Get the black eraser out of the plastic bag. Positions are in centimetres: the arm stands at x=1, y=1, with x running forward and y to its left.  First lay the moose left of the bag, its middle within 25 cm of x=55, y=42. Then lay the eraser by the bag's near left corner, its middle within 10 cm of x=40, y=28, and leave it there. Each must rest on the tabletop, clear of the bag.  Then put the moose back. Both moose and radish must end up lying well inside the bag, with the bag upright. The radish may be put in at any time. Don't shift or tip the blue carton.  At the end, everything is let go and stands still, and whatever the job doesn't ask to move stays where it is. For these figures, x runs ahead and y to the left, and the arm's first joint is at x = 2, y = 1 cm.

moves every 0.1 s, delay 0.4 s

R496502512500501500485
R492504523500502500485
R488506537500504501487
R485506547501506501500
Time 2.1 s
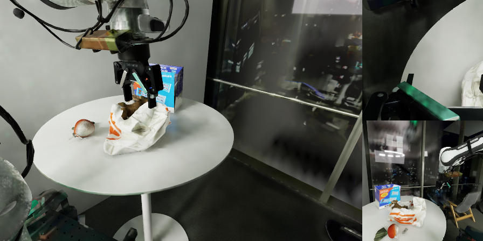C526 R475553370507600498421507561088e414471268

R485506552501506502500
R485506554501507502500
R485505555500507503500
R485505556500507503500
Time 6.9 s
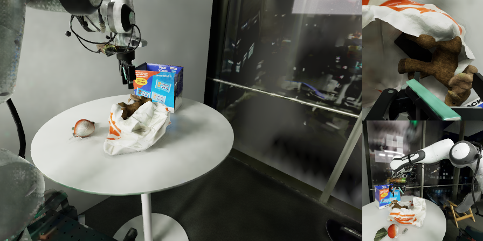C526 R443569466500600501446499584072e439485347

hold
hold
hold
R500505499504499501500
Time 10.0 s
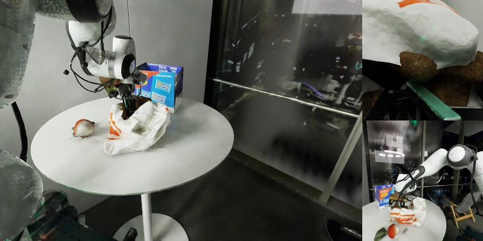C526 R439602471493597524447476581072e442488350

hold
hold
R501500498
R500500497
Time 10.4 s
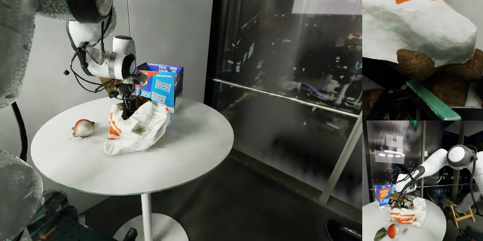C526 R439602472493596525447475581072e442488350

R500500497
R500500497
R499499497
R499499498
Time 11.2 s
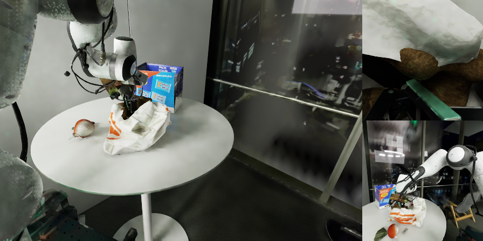C526 R440602472493596526446474580072e442488350

R499498499500500500460
R499498499500500500460
R499498499500500500460
R499501498500500500460
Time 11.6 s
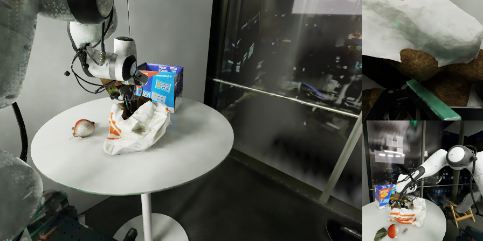C526 R440602472493596526446474580071e442488350

R499501498500500500460
R500502498500500500460
R500502499500500500460
R500502499
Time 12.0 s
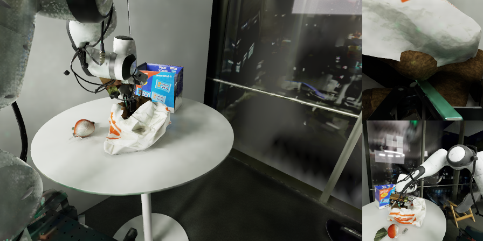C526 R440601472493596527446474580055e442488350

hold
hold
hold
hold
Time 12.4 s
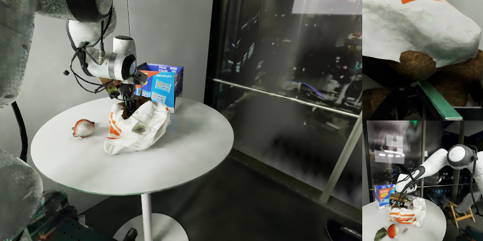C526 R440601472493596527446473580054e442487349

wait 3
R500489499
R500476499
R500454499
R500433500
R493423500498498499490
R485420502498496499490
R476438503497488497490
R470458505496482496490
R464478507495477495490
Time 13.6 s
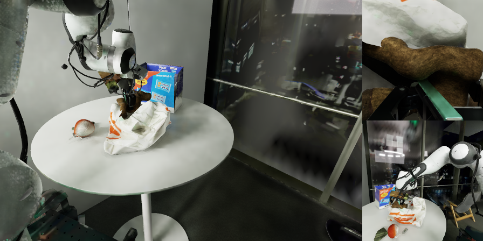C526 R440593472493596528446473580053e441485346

R461490510494475494490
R459495513494474493490
R459497517495474493490
R460498519495474493490
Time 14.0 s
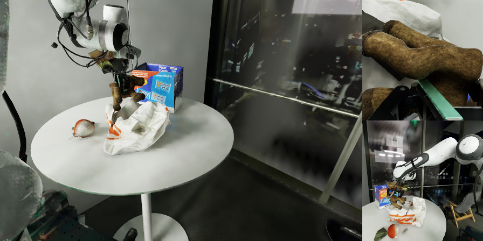C526 R432576470492597525436476573052e438480341

R461498520495474493490
R461498520495474493490
R461497521495474493490
R460497521495474492490
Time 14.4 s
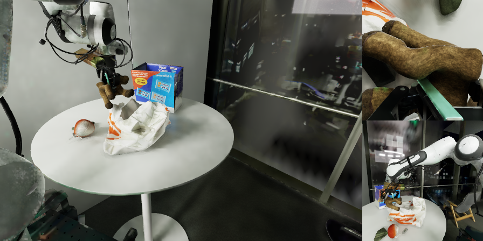C526 R418575470491598517418483555052e435482344

R459497521495475492490
R473497520497483494490
R475500520497483494490
R476502519497480494490
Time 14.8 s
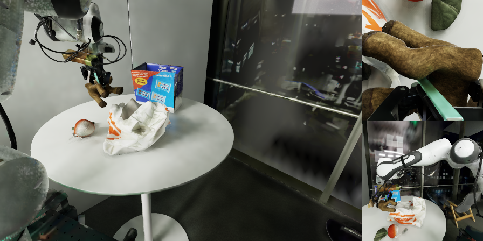C526 R402577471493599509404491527052e431487350

R475506519496477493490
R473510519496476493490
R478516518496476492490
R483520518496476492490
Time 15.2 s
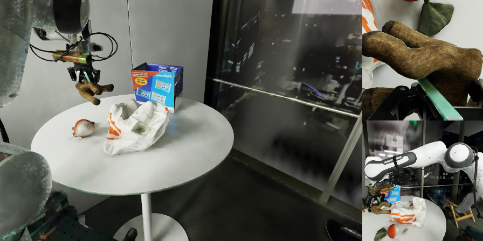C526 R392578472496600505401496509052e427493356

R492527517496475492490
R498531516496475492490
R503536515497476493490
R506536514497478493490
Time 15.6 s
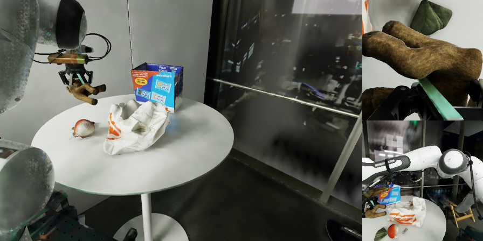C526 R382583473502600499402501479052e421501362

R506526514498485494490
R506519514499488494490
R505515514500490494490
R506507513501493495490
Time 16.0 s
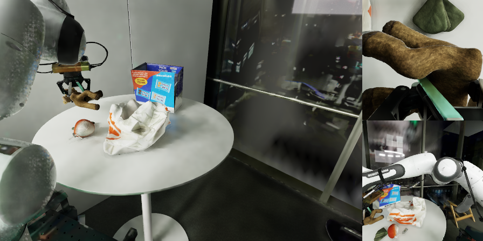C526 R380595474507600495411504454051e418510366

R506507512501497495490
R506507512502499496490
R506507513502500496490
R506505513503500496490
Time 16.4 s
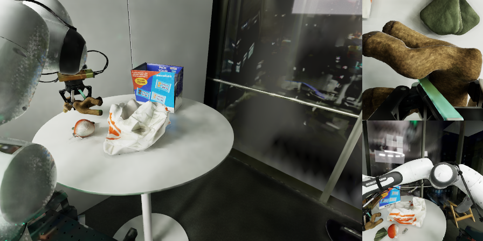C526 R380602474509599494417504444051e417514368

R506505514503501496490
R506505515504501496490
R505506515504501497490
R505507516504501497490
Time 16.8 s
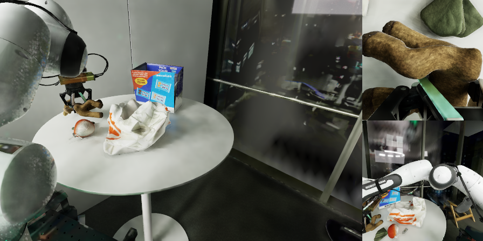C526 R380605473510599493419504442051e416516369

R506506515504501496490
R506503515504501496490
R506500515504501496490
R506499515504501496490
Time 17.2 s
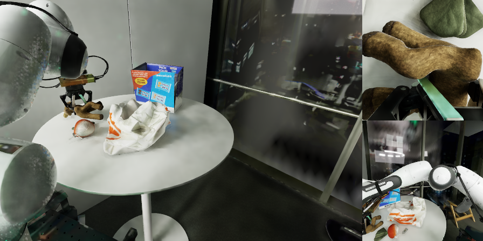C526 R380608473510599492419504442051e416517370

R506499515504501496490
R506499515504501496490
R505499514504501497490
R503499511503501498490
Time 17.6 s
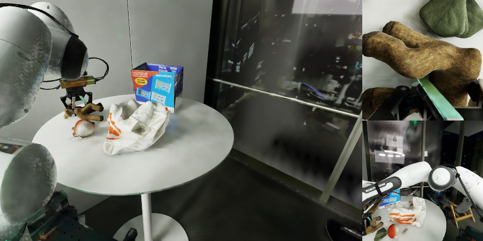C526 R380609473510599492419504442051e416518370

R502499507
R501500504
hold
hold
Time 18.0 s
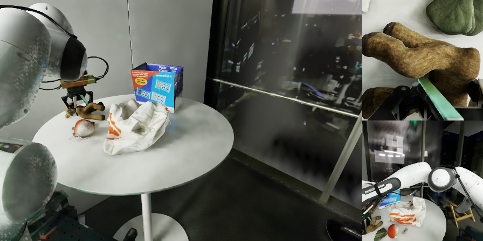C526 R381609476513599494419507441050e415519370

hold
hold
hold
hold
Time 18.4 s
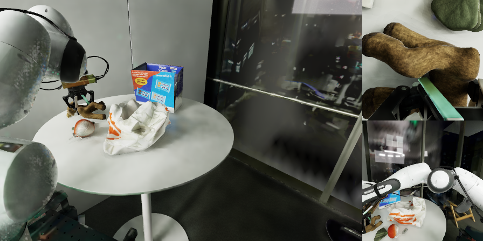C526 R382609477513599496419509442050e415520370

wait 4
R499500498499500500525
R499500498499500500525
R499500498499500500525
R500499498500500500518
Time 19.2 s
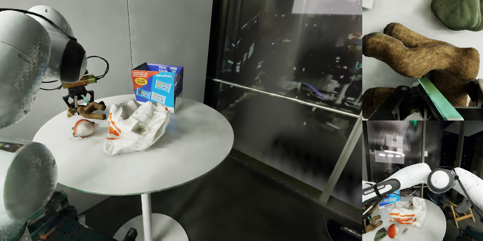C526 R382609477513599496419509443050e415520370

R500499499500500500509
R501498499
R501498499
R501498499
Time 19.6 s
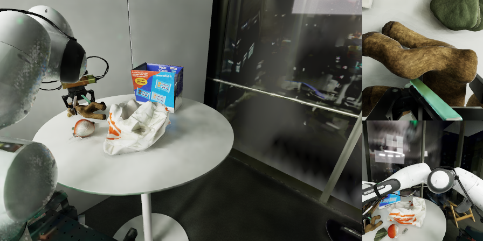C526 R381609477513599496419509442070e415520370

R501498499
R501498499
R501498499
R501498499
R501498499
R501498499
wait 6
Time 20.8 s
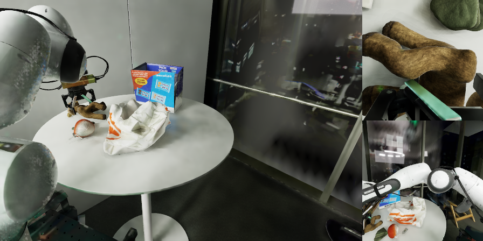C526 R381609477513599496419509443075e415520370

hold
R499489501500500502500
R499476501501500504500
R498456500502500508500
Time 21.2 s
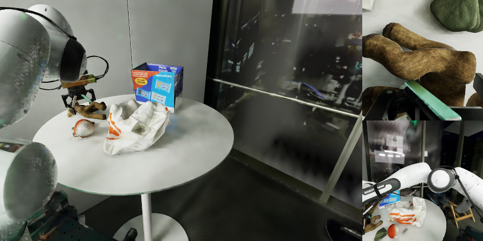C526 R382609477514599496419509442075e415519370

R498440497502500511500
R500439488504503510500
R502445480505505508500
R504464473506511503500
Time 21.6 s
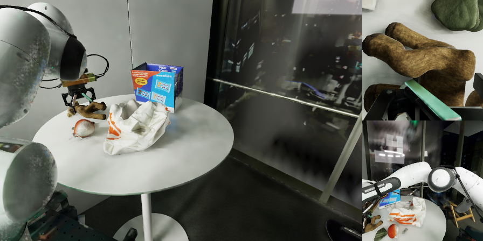C526 R382606478512599497418508443075e416517369

R504480468506517498500
R504493464506521495500
R504498463507523494500
R508499463508524493500
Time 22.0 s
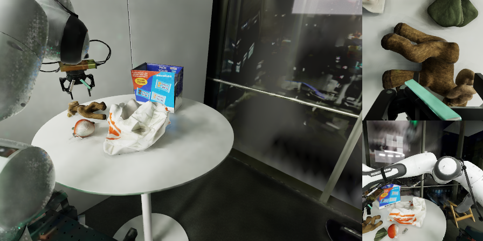C526 R382588477504600501415504447075e421506364

R511498464509524492500
R512496465510524491500
R511495466510523491500
R510494466510523491500
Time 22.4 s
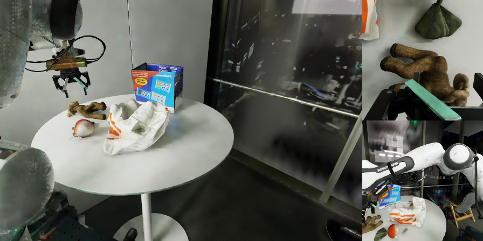C526 R382585467507600505406509467075e422493356

R508494467510523492500
R508493468510523492500
R507493469510523492500
R506493471510522492500
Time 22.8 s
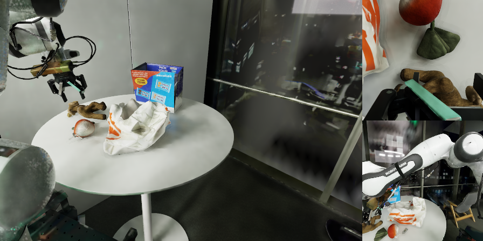C526 R385585456518598509402518492075e421485347

R505493475510520493500
R504493480508516494500
R503493484506513495500
R503493488505511495500
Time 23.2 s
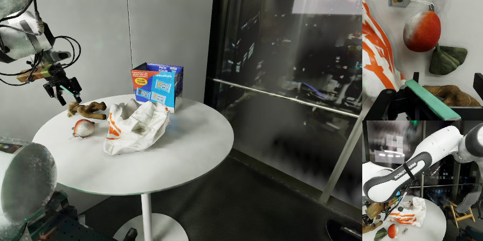C526 R388585445528595511405526519075e419479339

R503493490504510495500
R502493492503508495500
R500492494503506496500
R500492495503506496500
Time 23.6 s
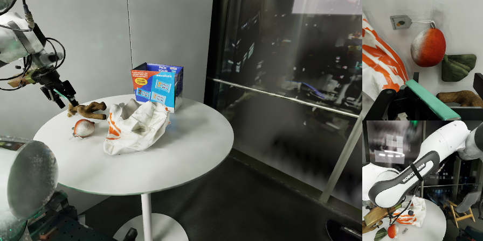C526 R389585438535593512412528537075e418476334

R500492495503506496500
R500492495502505496500
R499492498502503496500
R498492501501501497500
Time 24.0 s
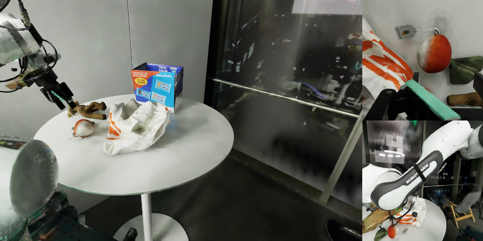C526 R390585434538592511417529547075e418475332

R498492503
R498492504
R498493504
R497493504
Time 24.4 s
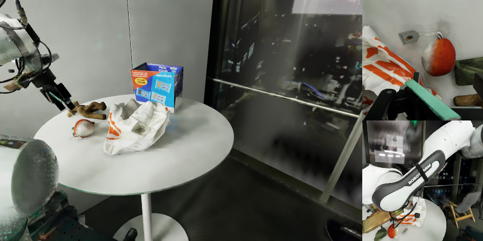C526 R390585432540591511419530551075e417474331

R497493504
R497494505
R498496505
R499499504
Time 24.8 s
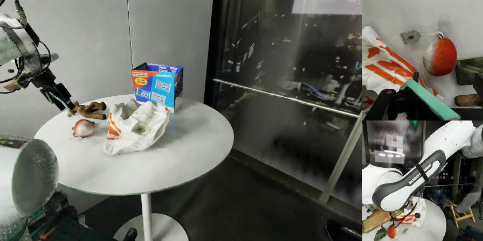C526 R391585432541591511420530551075e417474331

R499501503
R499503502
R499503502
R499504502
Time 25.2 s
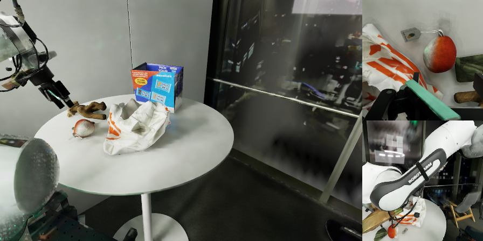C526 R390582432542590512420531551075e417474330

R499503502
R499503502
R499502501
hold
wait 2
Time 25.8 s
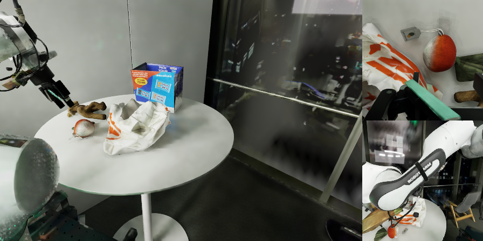C526 R390583433542590511420531551075e417474331

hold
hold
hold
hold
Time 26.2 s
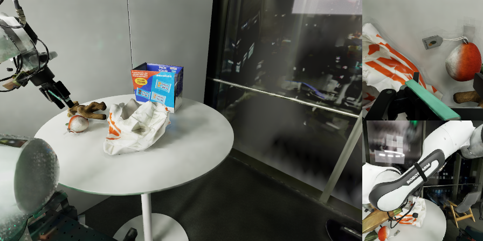C526 R390583433542590511420531551075e417475331

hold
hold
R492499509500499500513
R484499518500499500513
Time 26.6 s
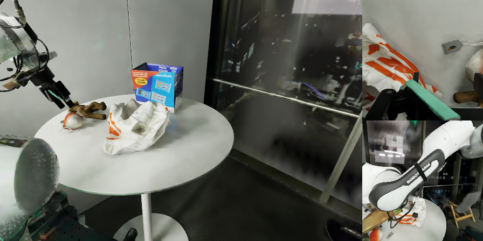C526 R390583433542590511420531551075e417475331

R475503528500498500511
R469508535
R472511533499498500500
R475522530
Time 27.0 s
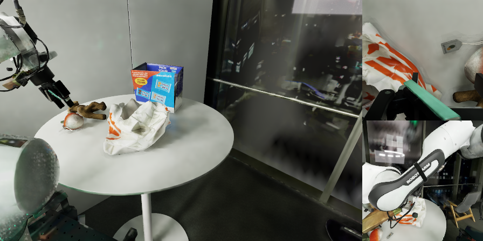C526 R389583434542590512420531551087e416476333

R479531528499498500500
R486536523
R492539519
R499537516
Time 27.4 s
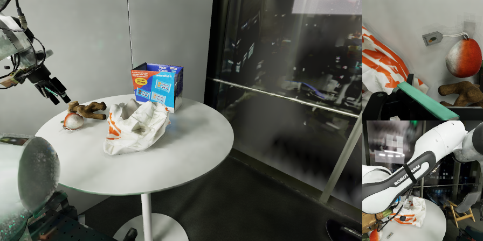C526 R382584441542590514419531549088e413480339

R503533514
R502523512
R503519510502501502500
R502517509503501502500
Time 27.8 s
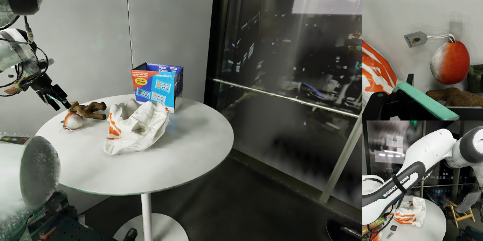C526 R379593446543590512418533547088e411486346

R502517508503500503500
R502515507503501503500
R502515506502501503500
R502514505502501502500
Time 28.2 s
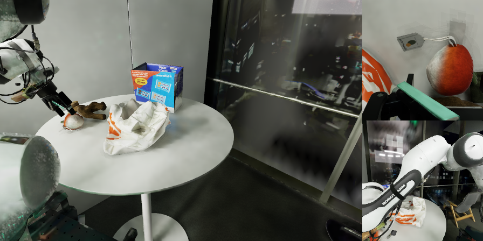C526 R381600448543589512418534546088e410490350

R502513505502501502500
R502513505503501503500
R502513505503501503500
R501512504503501503500
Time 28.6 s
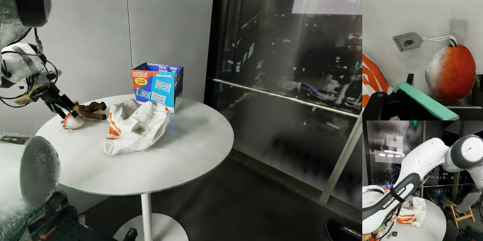C526 R382604449543589512418534546088e410491351

R501509503502501503500
R499507502502501503500
R499505502503501502500
R498505502503501502500
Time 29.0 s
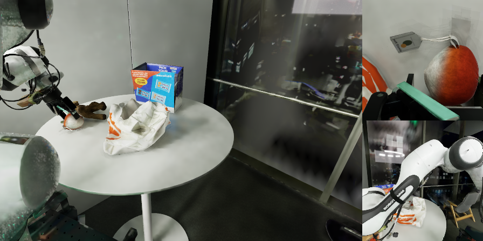C526 R383606450543589512418534546088e410492352

R498505502503501503500
R499505500502501502500
R501503499
R501501499
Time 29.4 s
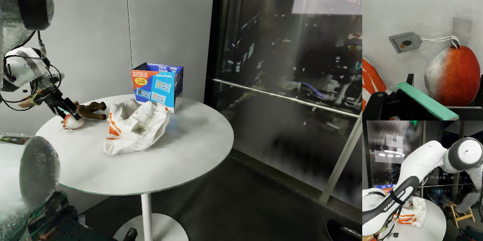C526 R383607450543589512418534546088e410492353

hold
hold
hold
R501498499
